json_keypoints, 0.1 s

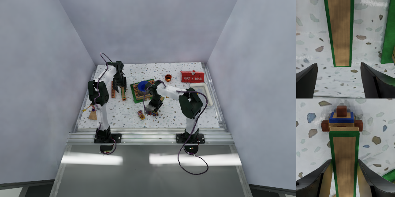R 222 -62 71, -24 13 -96, 50 87 -1, 31. L 381 227 89, 3 2 -100, 16 -99 -2, 55. Camera -208 -47 932, 51 5 -86, 1 -100 -5
{"right": {"points": [250.6, -77.4, 186.1, 209.6, -84.3, 70.7, 235.0, -39.9, 70.3]}, "left": {"points": [377.6, 224.5, 208.7, 386.5, 190.2, 88.2, 374.6, 263.9, 89.4]}}

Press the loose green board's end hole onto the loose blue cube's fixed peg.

{"right": {"points": [248.3, -78.2, 191.6, 219.0, -71.6, 75.0, 228.9, -54.2, 75.2]}, "left": {"points": [377.5, 224.5, 208.7, 386.5, 189.9, 88.2, 374.6, 264.2, 89.4]}}
